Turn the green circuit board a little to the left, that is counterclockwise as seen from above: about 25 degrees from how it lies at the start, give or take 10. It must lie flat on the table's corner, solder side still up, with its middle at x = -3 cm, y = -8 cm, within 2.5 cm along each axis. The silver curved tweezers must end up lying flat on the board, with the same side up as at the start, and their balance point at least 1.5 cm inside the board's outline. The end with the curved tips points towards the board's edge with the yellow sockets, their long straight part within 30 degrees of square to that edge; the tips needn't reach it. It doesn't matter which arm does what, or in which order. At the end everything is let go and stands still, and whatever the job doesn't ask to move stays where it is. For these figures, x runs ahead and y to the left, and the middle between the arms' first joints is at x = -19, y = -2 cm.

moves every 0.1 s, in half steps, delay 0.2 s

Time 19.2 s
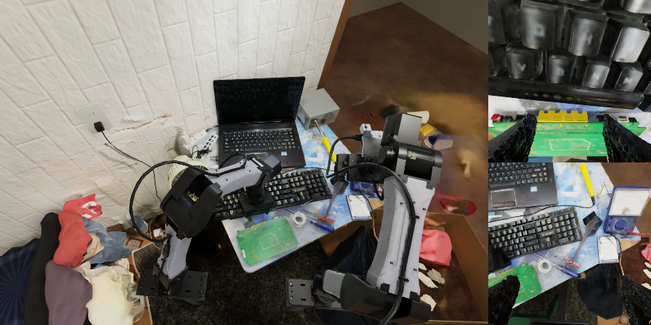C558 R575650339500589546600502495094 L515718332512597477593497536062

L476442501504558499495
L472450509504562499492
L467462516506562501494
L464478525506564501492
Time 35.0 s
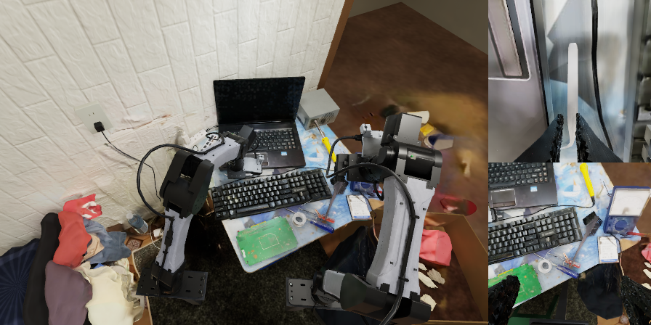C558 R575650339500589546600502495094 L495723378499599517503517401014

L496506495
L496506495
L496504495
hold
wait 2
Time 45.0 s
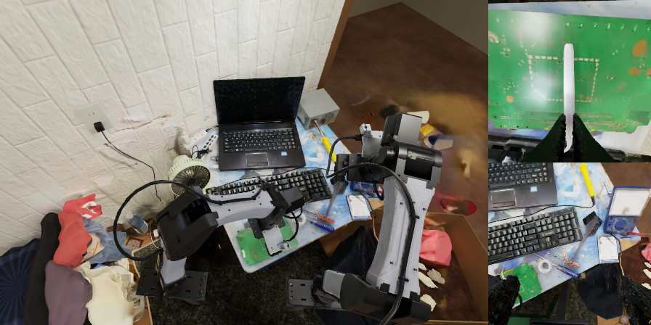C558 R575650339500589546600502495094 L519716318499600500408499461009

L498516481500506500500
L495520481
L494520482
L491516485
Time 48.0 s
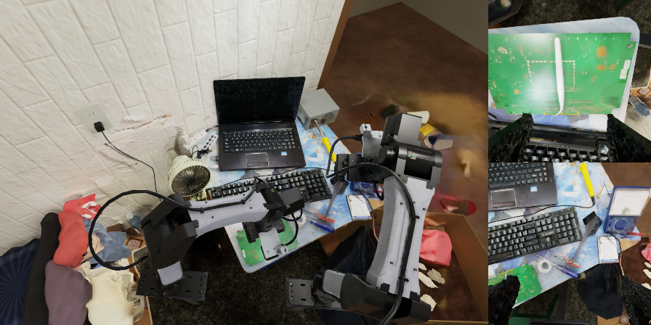C558 R575650339500589546600502495094 L517706313500600501406500466068

L426476496496500505500
L443476498498500501512
L454474503499500498512
L451476502499498498507
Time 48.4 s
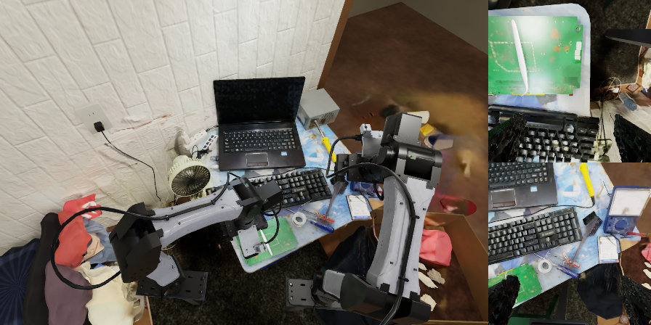C558 R575650339500589546600502495094 L501698313498600500406499466084

L457474503
L464478500
L470480500
L472482499
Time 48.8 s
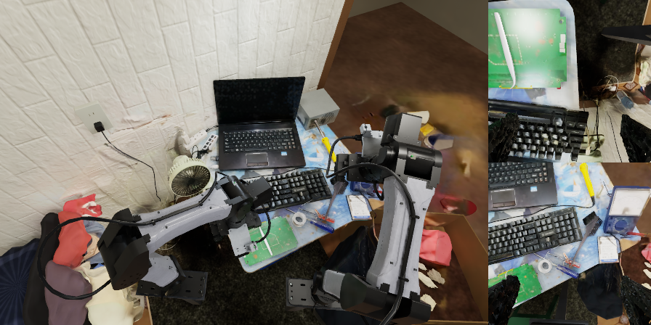C558 R575650339500589546600502495094 L495696313498600500406499466093

L473482501
L473482501
L476482501
L480484500
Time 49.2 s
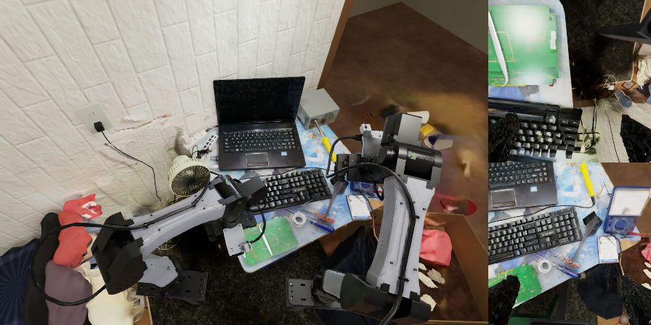C558 R575650339500589546600502495094 L492696313498600500406498466093

L487486500
L490486500
L493486500
L493486500
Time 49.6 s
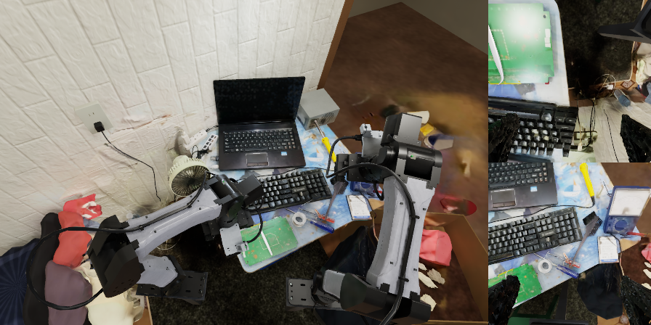C558 R575650339500589546600502495094 L490695312498600500406498466093

L493486500
L494488502
L498490501
L504492502
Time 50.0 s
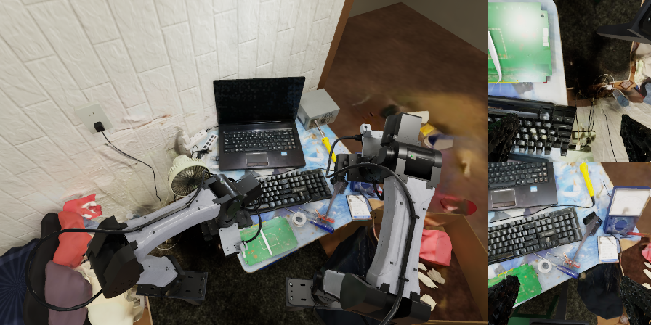C558 R575650339500589546600502495094 L489695312498600500406498466093

L504494502
L505494504
L506494505
L506494505
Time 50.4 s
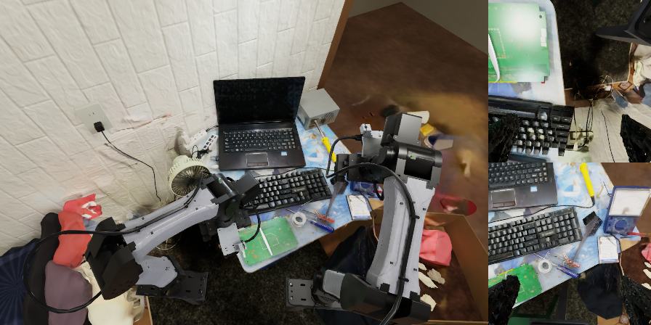C558 R575650339500589546600502495094 L488694312498600499406498465093

L505496504
hold
hold
hold
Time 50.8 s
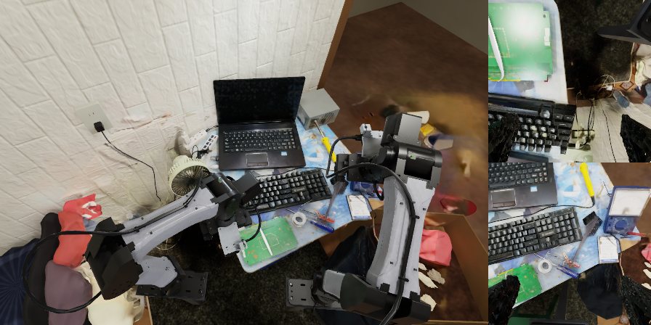C558 R575650339500589546600502495094 L489693313499600500406499465093

hold
hold
hold
hold
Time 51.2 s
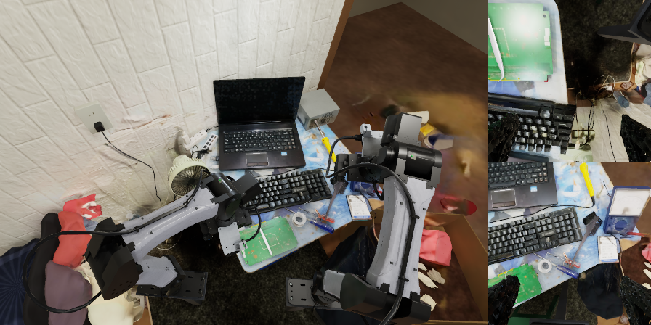C558 R575650339500589546600502495094 L489693313499600500406499465093

hold
hold
hold
hold
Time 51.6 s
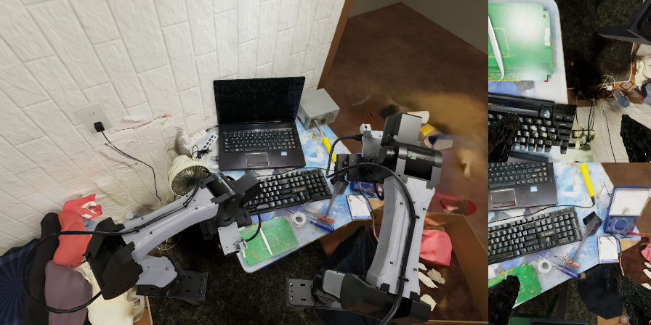C558 R575650339500589546600502495094 L489693313499600500406499465093

hold
hold
hold
hold
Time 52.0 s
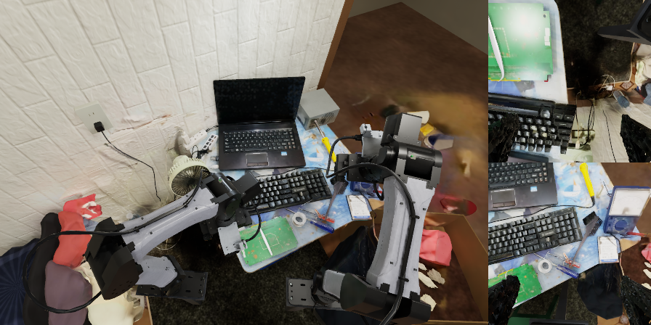C558 R575650339500589546600502495094 L489693313499600500406499465093

done
